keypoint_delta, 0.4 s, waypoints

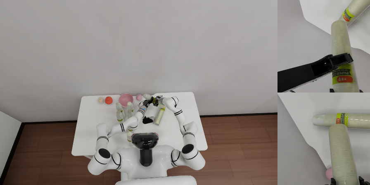R 126 1190 642, -27 84 47, -39 36 -85, 46. L 74 1144 638, 39 39 83, -76 64 5, 49. Camera 1406, -1 85 52, 100 2 0

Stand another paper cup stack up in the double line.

R500500500506496511496506488 L499499501506495499495504500
